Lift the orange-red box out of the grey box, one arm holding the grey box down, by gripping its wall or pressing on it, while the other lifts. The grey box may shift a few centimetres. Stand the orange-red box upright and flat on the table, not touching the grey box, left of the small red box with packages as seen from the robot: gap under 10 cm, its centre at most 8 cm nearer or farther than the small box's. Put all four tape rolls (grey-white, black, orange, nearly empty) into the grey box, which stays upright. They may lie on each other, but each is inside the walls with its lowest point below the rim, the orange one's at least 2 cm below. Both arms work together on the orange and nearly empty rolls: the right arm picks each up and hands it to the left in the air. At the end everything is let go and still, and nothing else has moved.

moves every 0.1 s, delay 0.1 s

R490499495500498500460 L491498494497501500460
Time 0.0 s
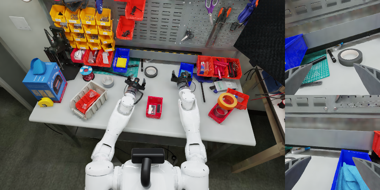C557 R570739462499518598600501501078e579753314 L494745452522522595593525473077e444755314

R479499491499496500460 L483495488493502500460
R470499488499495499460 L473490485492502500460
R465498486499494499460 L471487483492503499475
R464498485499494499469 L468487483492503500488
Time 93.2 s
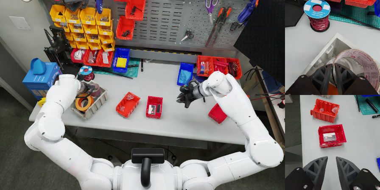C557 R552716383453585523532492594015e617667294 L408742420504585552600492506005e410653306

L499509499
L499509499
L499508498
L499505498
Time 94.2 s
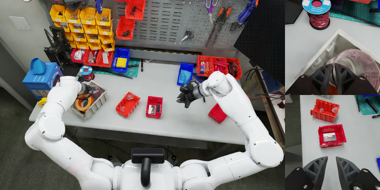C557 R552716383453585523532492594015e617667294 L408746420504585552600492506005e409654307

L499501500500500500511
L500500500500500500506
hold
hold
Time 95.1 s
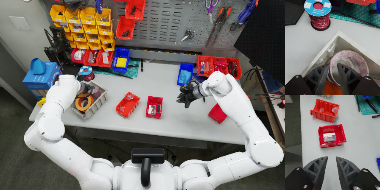C557 R552716383453585523532492594015e617667294 L408741419503586551600493506015e410653305

L500450497
L500451494
L500461493
L499471494
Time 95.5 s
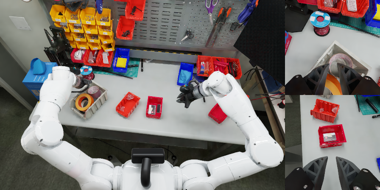C557 R552716383453585523532492594015e617667294 L408724417504586551600492506015e412648301

L500485496
L500494500e507494499
Le506495501
hold
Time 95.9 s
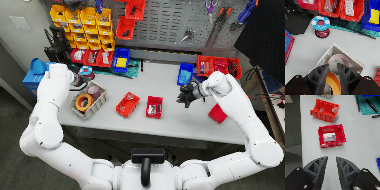C557 R552716383453585523532492594015e617667294 L408718416504585552600492506015e413646299

hold
hold
hold
hold
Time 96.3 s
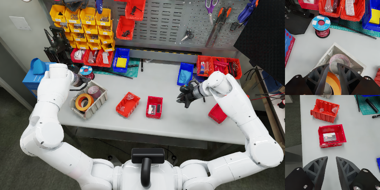C557 R552716383453585523532492594015e617667294 L408718416503585552600493506015e413645299

hold
hold
hold
hold
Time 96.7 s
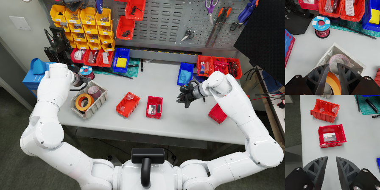C557 R552716383453585523532492594015e617667294 L408718416503585552600493506015e413645299

hold
hold
hold
hold
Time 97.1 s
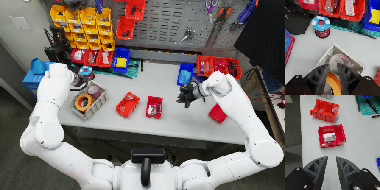C557 R552716383453585523532492594015e617667294 L408718416503585552600493506015e413645299

done
